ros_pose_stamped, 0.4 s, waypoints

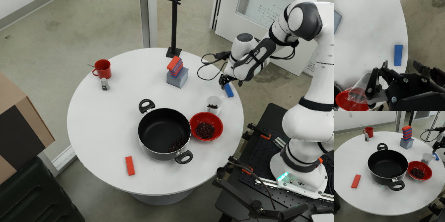R 395 -339 50, -1 0 -100, -70 -71 1, 88. Camera 170 679 1243, 30 -48 -82, -85 -53 1
pose: {position: {x: 0.3945, y: -0.3392, z: 0.0499}, orientation: {x: 0.925, y: -0.379, z: -0.006, w: 0.002}}
gripper: {position: 0.0881}

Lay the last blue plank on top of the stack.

pose: {position: {x: 0.4024, y: -0.3443, z: 0.0272}, orientation: {x: 0.923, y: -0.384, z: -0.002, w: 0.002}}
gripper: {position: 0.0882}
